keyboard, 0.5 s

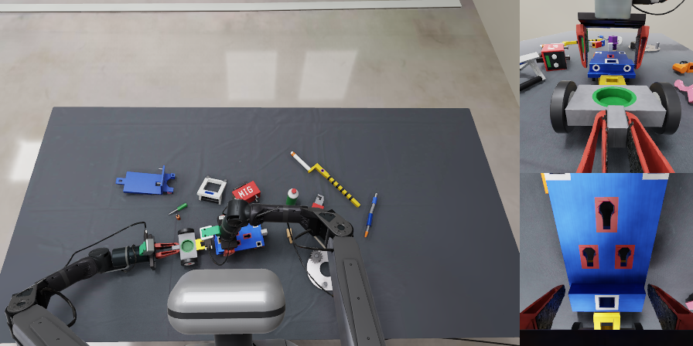R -97 1162 330, -26 97 -4, 19 1 -98, 97. L -258 1160 297, 97 12 20, 20 0 -98, 14. Camera 1208, 2 89 45, 100 -2 0

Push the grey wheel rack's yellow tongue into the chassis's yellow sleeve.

R> a2 f5 L> x14
